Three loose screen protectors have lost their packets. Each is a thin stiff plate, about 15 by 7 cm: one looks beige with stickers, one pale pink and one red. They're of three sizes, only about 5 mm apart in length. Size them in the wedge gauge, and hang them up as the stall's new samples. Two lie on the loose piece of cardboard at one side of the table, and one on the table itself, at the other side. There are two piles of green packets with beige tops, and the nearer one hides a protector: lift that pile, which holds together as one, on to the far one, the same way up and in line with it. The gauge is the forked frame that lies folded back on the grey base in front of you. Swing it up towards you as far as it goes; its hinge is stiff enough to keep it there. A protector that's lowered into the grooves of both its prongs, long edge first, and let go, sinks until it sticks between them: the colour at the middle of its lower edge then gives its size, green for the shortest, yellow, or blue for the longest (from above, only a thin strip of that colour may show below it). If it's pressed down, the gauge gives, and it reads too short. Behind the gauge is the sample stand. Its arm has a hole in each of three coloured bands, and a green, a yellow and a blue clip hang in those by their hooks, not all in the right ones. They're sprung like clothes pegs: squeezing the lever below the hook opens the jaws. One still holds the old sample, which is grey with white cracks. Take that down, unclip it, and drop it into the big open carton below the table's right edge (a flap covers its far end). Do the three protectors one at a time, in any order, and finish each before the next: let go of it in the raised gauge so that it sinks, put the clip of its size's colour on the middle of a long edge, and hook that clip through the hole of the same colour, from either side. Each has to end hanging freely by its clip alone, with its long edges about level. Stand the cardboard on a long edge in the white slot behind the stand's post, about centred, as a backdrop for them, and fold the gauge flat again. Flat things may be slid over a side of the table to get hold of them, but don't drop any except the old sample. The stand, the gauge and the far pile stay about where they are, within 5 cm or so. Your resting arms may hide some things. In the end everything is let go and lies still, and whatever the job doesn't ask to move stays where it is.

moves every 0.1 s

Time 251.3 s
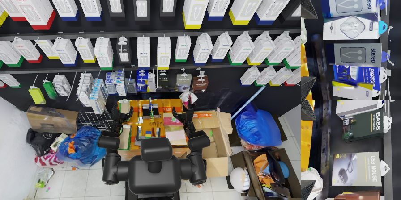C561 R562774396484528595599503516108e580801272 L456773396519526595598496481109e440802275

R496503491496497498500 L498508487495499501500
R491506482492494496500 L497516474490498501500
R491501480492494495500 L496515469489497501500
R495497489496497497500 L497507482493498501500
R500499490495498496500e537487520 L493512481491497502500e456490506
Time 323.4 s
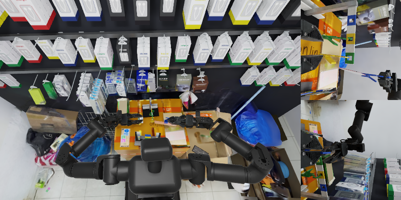C561 R532751354403520515516501599003e638712273 L488782367595526517518500402030e381753285

R505519530501505499498
R501519532501505500498
R499518532500504500498
R499512520
R499510520500503500498
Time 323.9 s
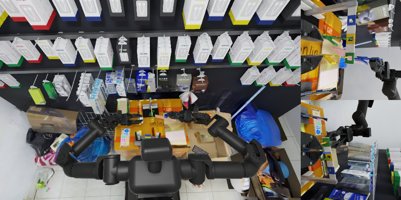C561 R534760369405521522523501597003e639725282 L488782367595526517518500402030e381753285

R500516527501504500498
R499519532500504500498
R499512519
R493507517501499500498
R487510522501496500498
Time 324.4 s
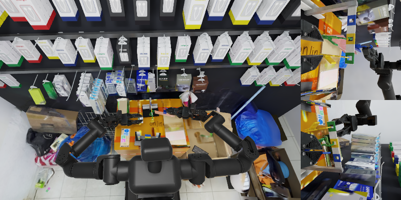C561 R532767380405521524525501597003e636737290 L488782367595526517518500402030e381753285

R477510523500491501498
R473507522501489501498
R479502517501492501498
R482504513501493500498
R482506511501492500498
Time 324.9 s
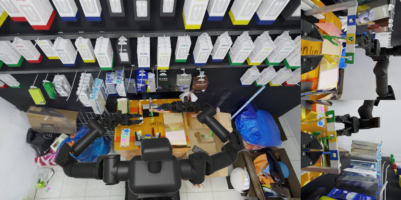C561 R522770388402521508508500600003e627751306 L488782367595526517518500402030e381753285

R482506510500492500498
R487505509500494500498
R490505507500495500498
R492506504500496499498
R493506503500496499498
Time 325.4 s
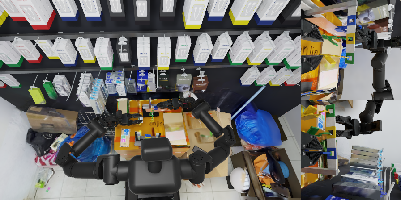C561 R516773391402521497497501600003e619756315 L488782367595526517518500402030e381753285

R494505503500496500498e488509508
R493506503500496500498e488509508
R494505503500497500498
R495504503500497500498
R497503501
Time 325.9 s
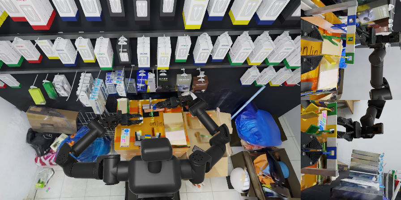C561 R513774392402520490490501600003e614759319 L488782367595526517518500402030e381753285

R499503501
R500502501
R500502500
R500502500
R500503500
R500503500
R500503500
R500503500
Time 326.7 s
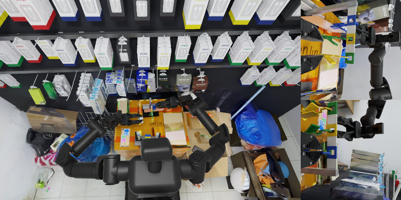C561 R513774393403520490490501600003e614759319 L488782367595526517518500402030e381753285

hold
hold
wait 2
R496500499501500498498
R493501499
R491499498
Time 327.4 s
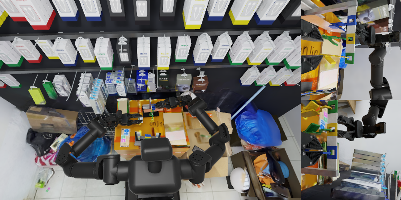C561 R511775393403522491490500600003e614759320 L488782367595526517518500402030e381753285

R491501498
R491502498
R493503499
R496502499
R496502499
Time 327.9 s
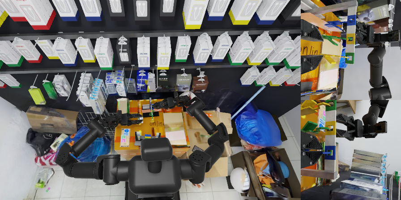C561 R508776392403522490490500600003e612760320 L488782367595526517518500402030e381753285

R494502499
R495502498
R498502499
R499503500
R499503499
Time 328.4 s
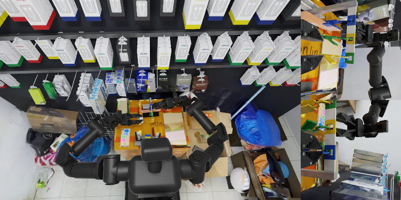C561 R506777392403522491490500600003e611760321 L488782367595526517518500402030e381753285

hold
hold
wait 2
R500500500500500499515
R501500500500500499515
R501499500500500500512
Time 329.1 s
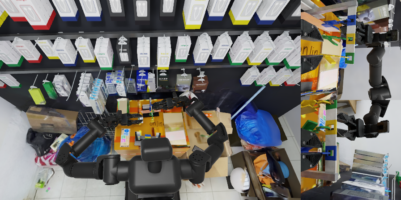C561 R506778392403523490490500600014e612760321 L488782367595526517518500402030e381753285

R500499501500500500505
hold
hold
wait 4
R515498502
R529495503
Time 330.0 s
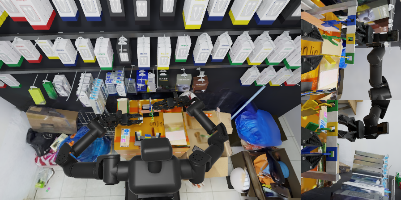C561 R509777392403523489489500599016e613759320 L488782367595526517518500402030e381753285

R535496501500502498500
R532498495500503496500
R528501483499504494500
R525503476498505492500
R524505471498504491500
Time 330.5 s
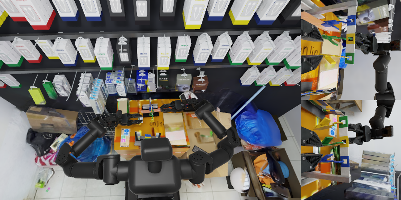C561 R524777385405532495496503600016e625752310 L488782367595526517518500402030e381753285

R515503481500502494500
R512505480499504492484
R514508473498507488484
R513506474499505489490
R508508475498505488500
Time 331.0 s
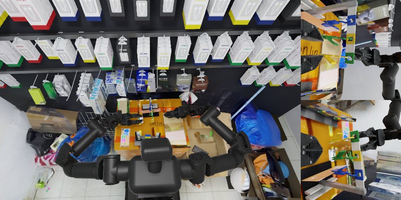C561 R530780375411546502505506600000e633742299 L488782367595526517518500402030e381753285

R505511472497508484500
R502510471498508483500
R500509472499507483500
R499511473498507483500
R498511476499507483500
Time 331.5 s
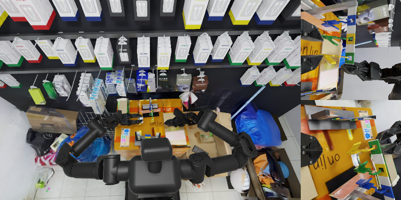C561 R532789361431571510524509597000e635735296 L488782367595526517518500402030e381753285

R497515480499507483500e485518530
R496518484499507484500e477523538
R495523490498506486500
R497523496498505487500
R498521497498504490500
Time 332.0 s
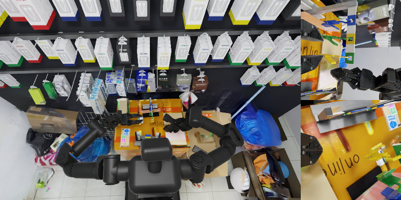C561 R531800354456589515539504592000e625744314 L488782367595526517518500402030e381753285

R498517499498503493500e489492517
R500515499498503494500e493488513
R502512501500503494500
R500510500500502495500
R499508499499502496500
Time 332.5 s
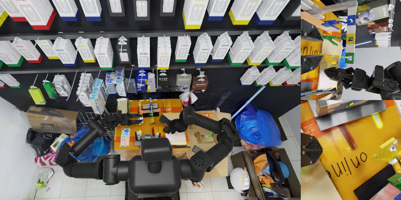C561 R531808354468593515545501590000e620742321 L488782367595526517518500402030e381753285

R500507500499502497500
R500508500499501497500e497490506
R500508500499501497500e496489507
R501505501500501497500
R500502500
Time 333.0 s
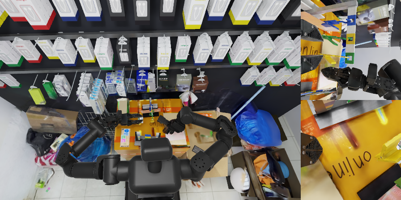C561 R531811354472595514546500589000e618739324 L488782367595526517518500402030e381753285

hold
hold
hold
R500503500
R500506501
R500508500
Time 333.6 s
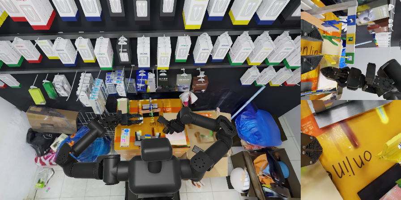C561 R531812354473595514547500588000e618740324 L488782367595526517518500402030e381753285

R500507499
R500506499e502496499
R500505499e502494500
R502503500
R501502500
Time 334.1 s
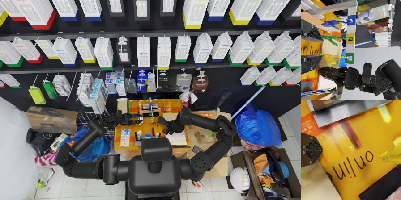C561 R531815354473595514547500588000e618739324 L488782367595526517518500402030e381753285

R500502500
R500503499
R500504499
R500500500
hold
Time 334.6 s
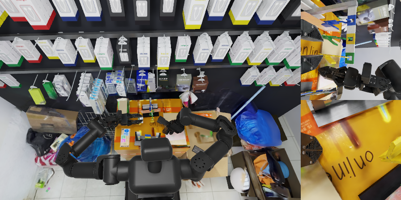C561 R531815354473595514547500588000e618739324 L488782367595526517518500402030e381753285

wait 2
R501502500
R502503499
R508502498
R514502496
R519503494
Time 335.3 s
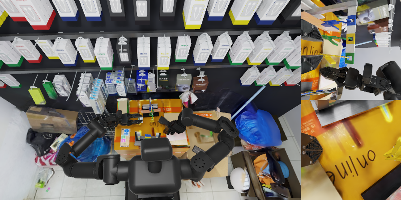C561 R533815354472595514547500588000e620739322 L488782367595526517518500402030e381753285

R520503494
R520503494
R520503493e514491484
R518503493e512491485
R517503494
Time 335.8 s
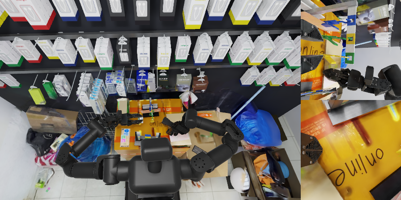C561 R540815352471595514546501589000e625737316 L488782367595526517518500402030e381753285

R500500500500500500500
R500500500
hold
R504501499
hold
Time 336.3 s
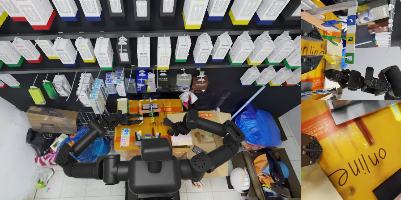C561 R540815351472595515547500588000e626737315 L488782367595526517518500402030e381753285

hold
R501498497500495500500
R501496495500490500500
R501494495500489500500
R501494497501492500500
R501496496501492500500
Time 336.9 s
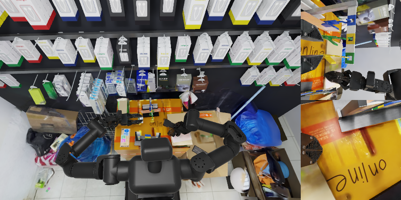C561 R541814349470595509533501595000e627736313 L488782367595526517518500402030e381753285

R502498494501491500500
R502499494501491500500e506491493
R502499493500490500500e506490493
R503499496500494500500
R502499496501495500500
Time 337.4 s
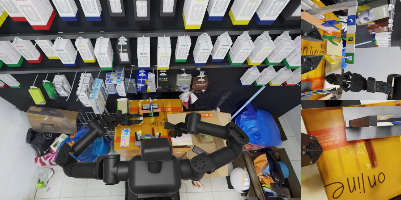C561 R542813346468595505519501598000e629733311 L488782367595526517518500402030e381753285

R502500494501492500500
R502500492500490500500
R503500492500491500500
R501500495500495500500
R501500495500494500500
